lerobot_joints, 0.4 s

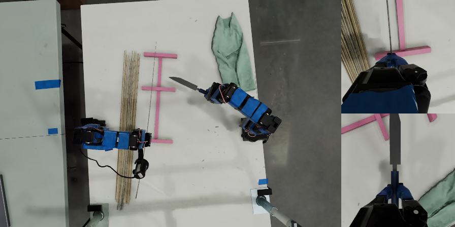R joints 39 0 -6 83 -77, 146 -133 110, 13 18 -97, 90 -44 4, 15. L joints 5 -1 9 75 0, -26 101 78, -1 -15 -99, -16 -98 15, 2. Camera 27 24 809, 6 -1 -100, -2 -100 1
{"right_j1.pos": 39.1, "right_j2.pos": 0.0, "right_j3.pos": -6.0, "right_j4.pos": 83.5, "right_j5.pos": -76.6, "right_grip.pos": 13, "left_j1.pos": 5.4, "left_j2.pos": -1.4, "left_j3.pos": 8.7, "left_j4.pos": 75.0, "left_j5.pos": 0.3, "left_grip.pos": 2}

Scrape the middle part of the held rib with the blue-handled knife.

{"right_j1.pos": 39.1, "right_j2.pos": 0.0, "right_j3.pos": -6.0, "right_j4.pos": 83.7, "right_j5.pos": -76.4, "right_grip.pos": 0, "left_j1.pos": 1.1, "left_j2.pos": 7.6, "left_j3.pos": 16.8, "left_j4.pos": 65.6, "left_j5.pos": -2.0, "left_grip.pos": 0}
